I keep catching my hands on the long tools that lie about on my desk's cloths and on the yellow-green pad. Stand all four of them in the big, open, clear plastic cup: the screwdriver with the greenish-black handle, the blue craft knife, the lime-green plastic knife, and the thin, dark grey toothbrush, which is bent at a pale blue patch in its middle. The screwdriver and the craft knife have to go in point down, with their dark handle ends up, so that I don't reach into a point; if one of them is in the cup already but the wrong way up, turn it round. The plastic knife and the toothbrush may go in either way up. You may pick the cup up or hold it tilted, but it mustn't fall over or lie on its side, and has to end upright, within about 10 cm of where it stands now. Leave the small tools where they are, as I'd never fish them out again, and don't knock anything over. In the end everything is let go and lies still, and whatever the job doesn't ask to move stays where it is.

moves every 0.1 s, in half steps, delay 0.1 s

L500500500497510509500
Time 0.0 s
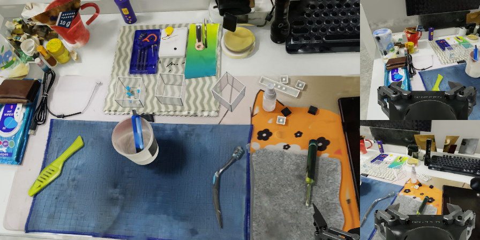C565 R538671288480558579597502523102e523629144 L369668301530557576593501463102e355622154

L500500500497518519500
L500500502496536533500
L504500501494552544500e367424562
L503498508493558550489e358410584
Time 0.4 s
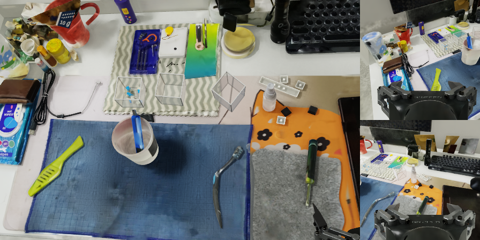C565 R538671288480558579597502523102e523629144 L369668302533565569583515446102e343616160

L509502506493562550489
L516500511496564547482
L519500513496564547487
L529500515498566545481
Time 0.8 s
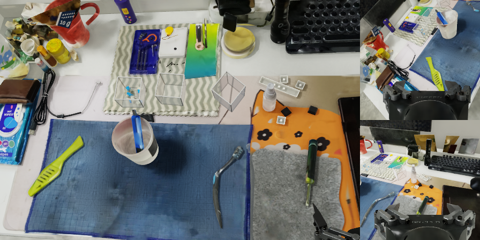C565 R538671288480558579597502523102e523629144 L372668303534580550540535416086e318600180

L538500518499568543487
L544504517499568543481
L552504519501566540487
L563506521503566538481
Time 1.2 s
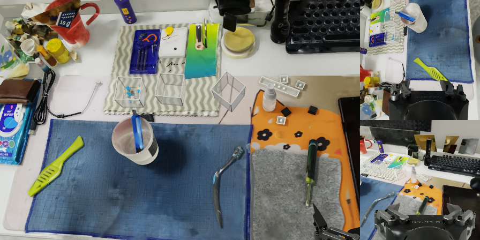C565 R538671288480558579597502523102e523629144 L381668307527590534483539410065e307589209

L569508520504566536487
L574510519504564534481
L578512519506562533487
L585514522508558531483
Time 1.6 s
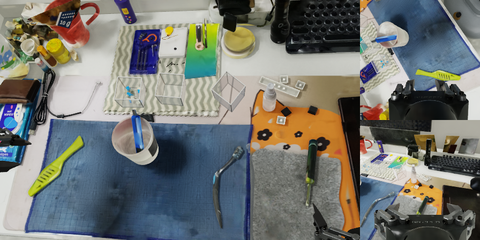C565 R538671288480558579597502523102e523629144 L396669312517595527435531431044e309578244

L591518519510556531489
L595520522511554528493
L601522519513552528500
L603526522515550528500
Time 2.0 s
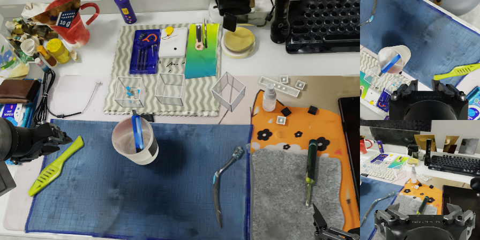C565 R538671288480558579597502523102e523629144 L415673316508595530408518466031e327569276

L607530522517550525500
L600534525521546525500
L591538522523542524500
L557534514520530519500
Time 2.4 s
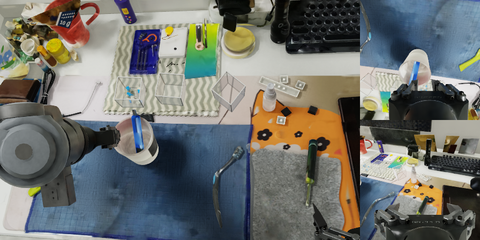C565 R538671288480558579597502523102e523629144 L437678320503591541400502502031e354566298

L526528510515520514500
L505516505508508509500
L500506502
hold
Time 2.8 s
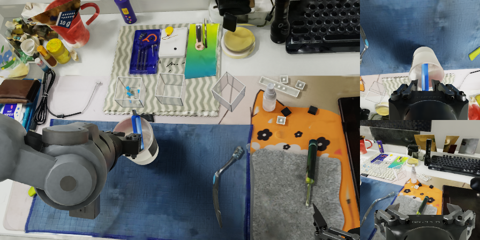C565 R538671288480558579597502523102e523629144 L443683322501587549401493514031e369567304

hold
hold
L500520512498500500500
L500538522496502501500
L499548529
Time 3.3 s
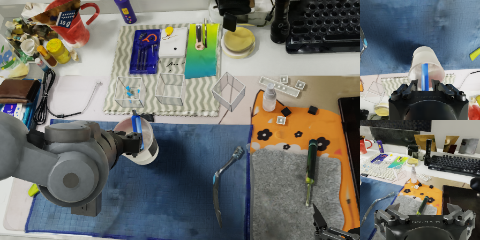C565 R538671288480558579597502523102e523629144 L443685323501588548401493514031e369568305

L499546529496500503500
L500536520
L501522516
L501512506500500500470
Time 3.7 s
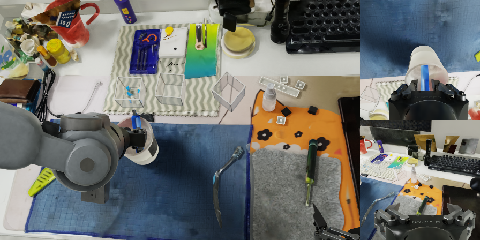C565 R538671288480558579597502523102e523629144 L443693328500589546401492515031e371572306

L500504500500500500470
L500502500500500500481e510490500
L500502498500500500483e510490500
L500502498500500500483
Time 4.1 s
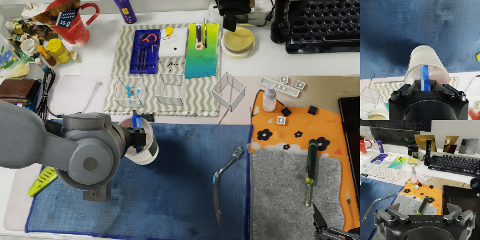C565 R538671288480558579597502523102e523629144 L443694329500588547401492514019e372572306

L500502498500500500483
hold
L500492498
L500484498
L503464506
L505448515
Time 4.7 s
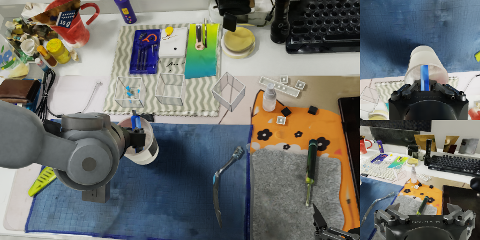C565 R538671288480558579597502523102e523629144 L442692328499589546401492515019e372570306

L509430529
L508420533
L512400545
L511386551
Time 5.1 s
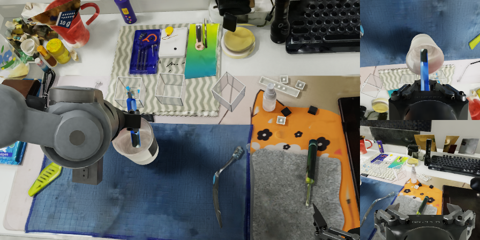C565 R538671288480558579597502523102e523629144 L444679333499589546401492515019e368562303

L505408528490484488490
L495440495476468478490
L483476460465456472490
L477494441460450468490
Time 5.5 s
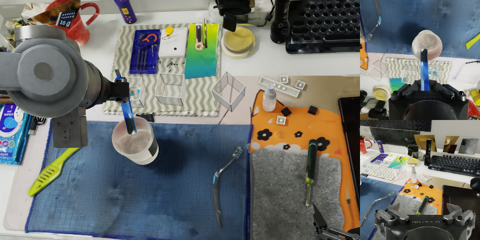C565 R538671288480558579597502523102e523629144 L443664334503594534400503500019e359557298

L468524422458446471490
L466542413459444473490
L465564407459444475490
L464574413459442477490
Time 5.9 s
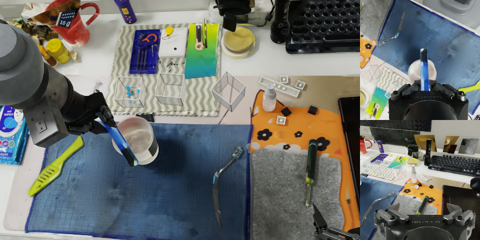C565 R538671288480558579597502523102e523629144 L437670318515599507411517457019e342566291

L466582423461440476490
L470586434464440478490
L474586446466444480490e455540453
L479584459468448481490e467526463
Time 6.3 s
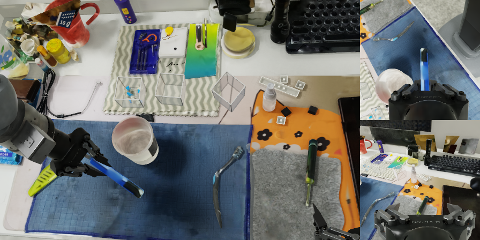C565 R538671288480558579597502523102e523629144 L431687303533594490441512420019e328580281

L477578476475456484490
L480576481478462488490
L488566490484474491490e503512504
L491558495491484494490e515498518
